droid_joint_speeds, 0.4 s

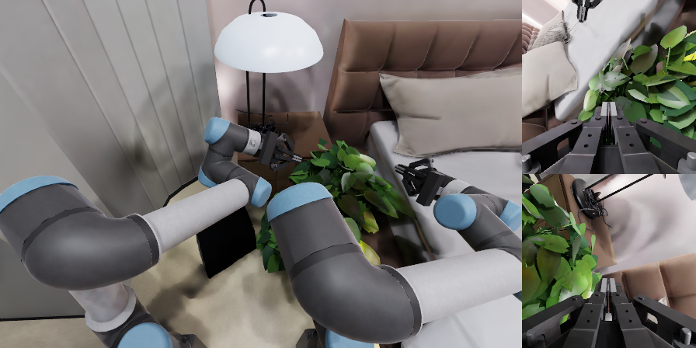R joints -257 -105 119 -85 -21 -179, 429 -498 613, 88 32 -34, 42 -23 88, 1. L joints -219 -81 106 -166 -127 80, 485 -164 620, 10 -86 -50, -63 33 -70, 1. Camera -105 -23 1187, 68 -3 -73, -4 -100 0

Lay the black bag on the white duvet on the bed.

[0.00, 0.00, 0.00, 0.00, 0.00, 0.00, 1.00, 0.12, 0.14, 0.35, -0.73, 0.10, -0.03, 1.00]
